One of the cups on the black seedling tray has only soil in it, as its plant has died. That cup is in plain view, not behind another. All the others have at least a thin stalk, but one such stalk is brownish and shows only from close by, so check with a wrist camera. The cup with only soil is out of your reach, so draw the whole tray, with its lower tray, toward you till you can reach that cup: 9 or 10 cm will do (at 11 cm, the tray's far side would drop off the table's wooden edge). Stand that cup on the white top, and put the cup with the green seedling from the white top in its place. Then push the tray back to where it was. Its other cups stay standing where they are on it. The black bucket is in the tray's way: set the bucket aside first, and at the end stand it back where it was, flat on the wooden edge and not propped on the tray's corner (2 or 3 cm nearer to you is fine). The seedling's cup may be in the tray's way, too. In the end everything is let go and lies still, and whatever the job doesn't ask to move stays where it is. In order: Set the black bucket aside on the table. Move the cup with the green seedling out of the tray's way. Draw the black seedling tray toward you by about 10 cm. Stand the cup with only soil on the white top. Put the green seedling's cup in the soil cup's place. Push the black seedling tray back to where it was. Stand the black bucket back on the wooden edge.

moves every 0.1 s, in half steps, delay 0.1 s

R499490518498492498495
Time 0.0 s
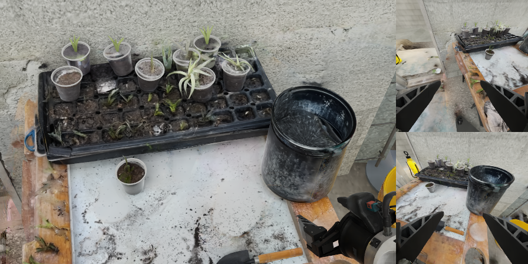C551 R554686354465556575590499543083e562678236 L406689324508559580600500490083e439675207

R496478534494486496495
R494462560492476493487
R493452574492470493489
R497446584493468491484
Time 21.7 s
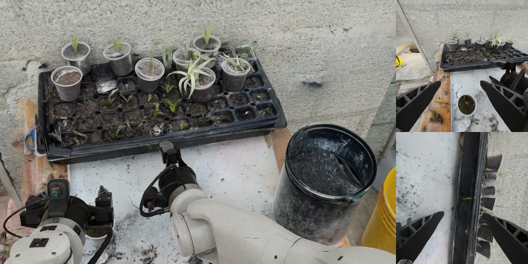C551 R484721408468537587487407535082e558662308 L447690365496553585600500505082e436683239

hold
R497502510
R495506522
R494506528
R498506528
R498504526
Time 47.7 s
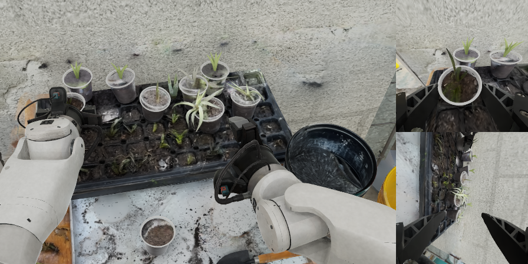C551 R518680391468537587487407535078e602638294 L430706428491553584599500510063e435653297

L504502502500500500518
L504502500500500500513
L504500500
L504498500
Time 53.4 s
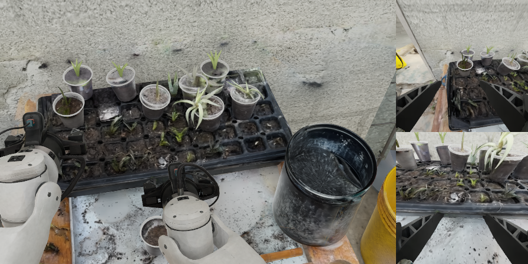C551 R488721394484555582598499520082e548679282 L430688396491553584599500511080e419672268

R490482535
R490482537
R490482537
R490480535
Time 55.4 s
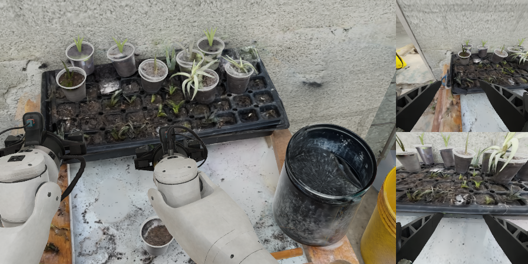C551 R483719414484554583598499520082e538670299 L430688396491553584599500511080e419672268

R526470472
R515486483
R506494494
hold
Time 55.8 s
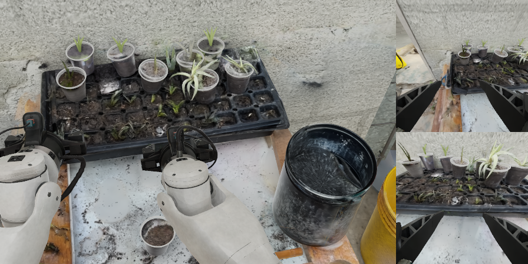C551 R487714410484553583598500519082e543674294 L430688396491553584599500511080e419672268

hold
R504502500
hold
hold
hold
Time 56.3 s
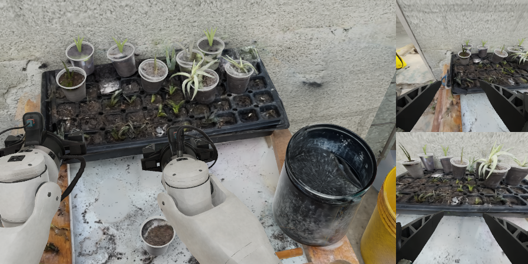C551 R487713410484553583598500519082e544674294 L430688396491553584599500511080e419672268

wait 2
R515488485496498500500
R530474472494494498500
R549454457492490497492
R560444442490486497492
R566436438490486497489
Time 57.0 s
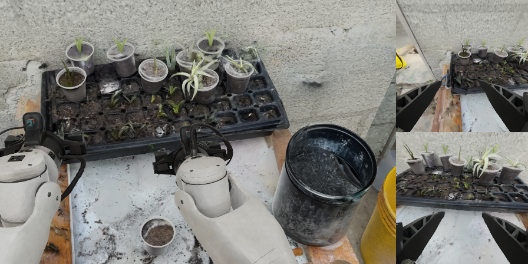C551 R495708403480559579597499525077e553675290 L430688396491553584599500511080e419672268

R566436436490486497493
R566434438492482499491
R570436440492480497494e605468483
R574436443494480496492e633438495
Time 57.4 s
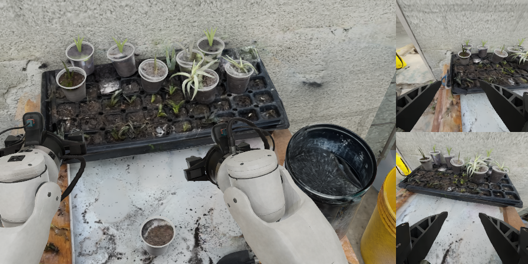C551 R508696390472565570593500537065e570674284 L430688396491553584599500511080e419672268

R578434447496478496494
R580436447496474496492
R580438447496472496495e632374473
R581438451500470496494e627340464
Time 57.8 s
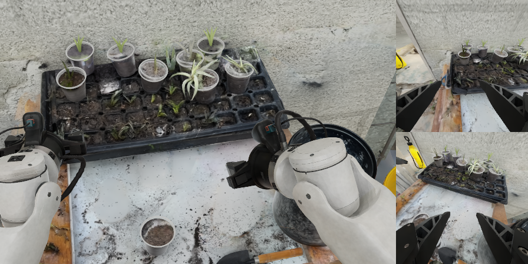C551 R523684378461569561585501553055e595657280 L430688396491553584599500511080e419672268

R583440451500468496500
R581446451498468496493
R579450453498470494495e528442440
R567464460496476496500
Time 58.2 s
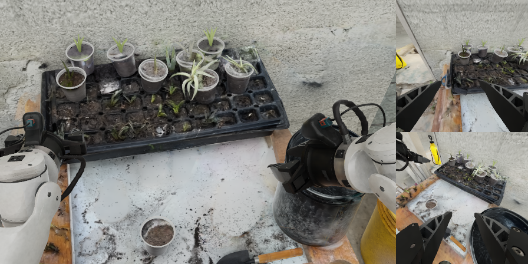C551 R538671368449570551571500571047e614629272 L430688396491553584599500511080e419672268

R558470472498484500500
R531484490500494500500
R510496501
hold
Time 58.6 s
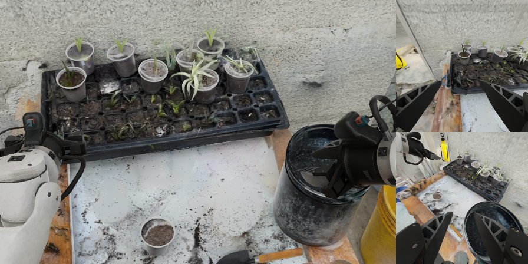C551 R547666364445571545563500578046e615629265 L430688396491553584599500511080e419672268

hold
hold
R500512502
R500524504
R500530504
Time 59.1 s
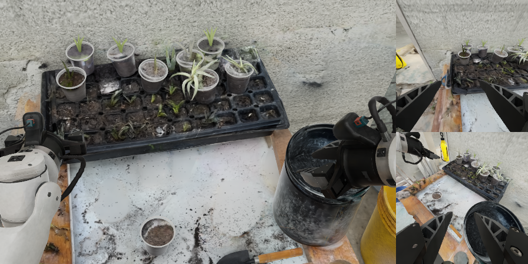C551 R547667364446571545563499578046e615629265 L430688396491553584599500511080e419672268

R500520502
R500520504500500502493
R500524506500500502493e504484506
R500530504e503480508
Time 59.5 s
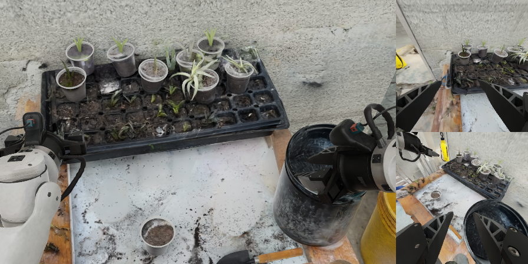C551 R546672365445570545563500578042e615628266 L430688396491553584599500511080e419672268

R502530504
R500530504
R500530504
R500530504
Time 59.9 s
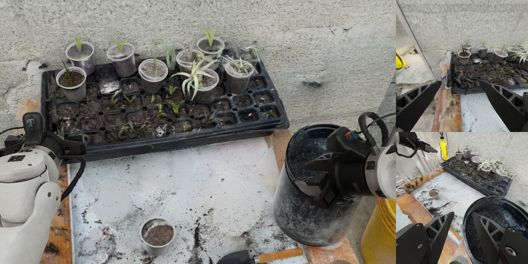C551 R546678366445570545563500578040e615625267 L430688396491553584599500511080e419672268

R502526506
R500526506500500500494
R500528506500500500494
R500530506
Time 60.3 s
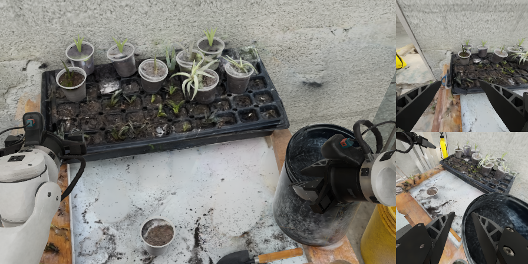C551 R546683367445570545563500578036e616623270 L430688396491553584599500511080e419672268

R502526506
R502526504
R502526504
R502526504
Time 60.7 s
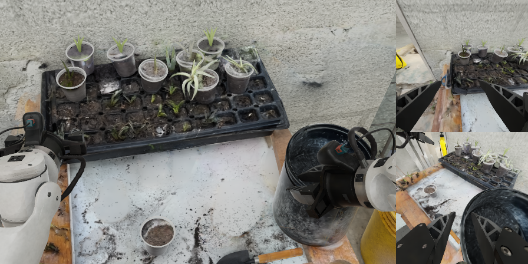C551 R545688367445570545563500578034e615617274 L430688396491553584599500511080e419672268

R502516504
R504510500498500498466
R502504500500500498466
R502500500500500500480
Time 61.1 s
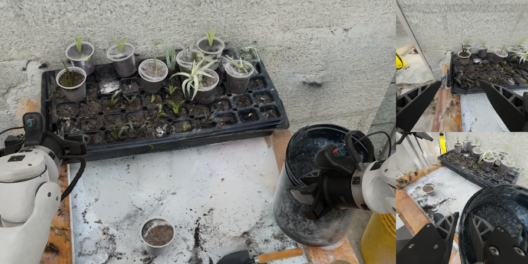C551 R545691368445571545563500578015e615611278 L430688396491553584599500511080e419672268

R500502498500500500491
R500502498500500500491
R500502498500500500491
R497482508
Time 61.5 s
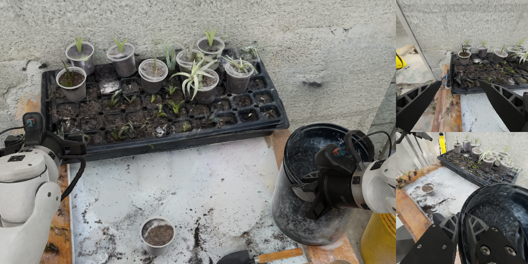C551 R545691368445571545563500578010e615611278 L430688396491553584599500511080e419672268

R497464516
R494456532
R491456548e479432547
R498474534e484454535
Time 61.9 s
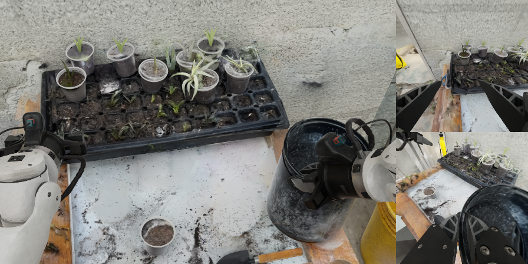C551 R544686371445571544563502577009e614607280 L430688396491553584599500511080e419672268

R501492514
R502498506
R499492508
R499490508
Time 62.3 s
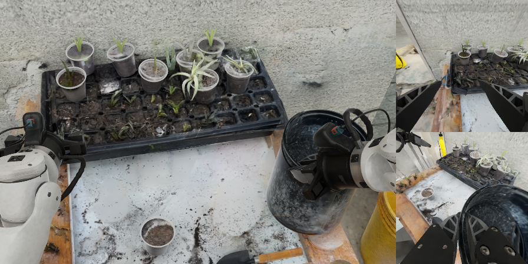C551 R544685373445571544563501578009e612602284 L430688396491553584599500511080e419672268

R499490508
R500494506
R500496504
hold
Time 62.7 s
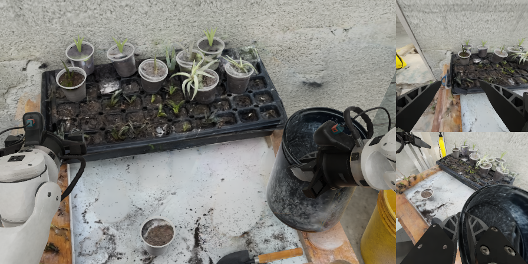C551 R544684374445571544563500578009e612602284 L430688396491553584599500511080e419672268

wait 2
R499500512
R496502524
R498504528
R500506524
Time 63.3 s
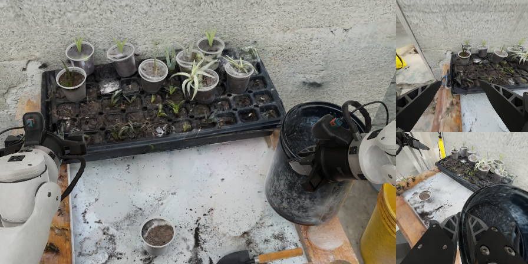C551 R544683378445570545563499578009e610599288 L430688396491553584599500511080e419672268

R498506524
R496506526
R498506528
R498506526
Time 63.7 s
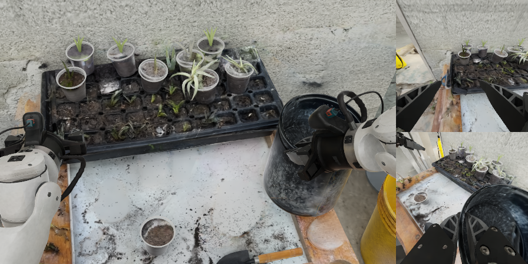C551 R543684383445570545563499578009e606596294 L430688396491553584599500511080e419672268

R498506526
R496506526
R498504526
R499514520
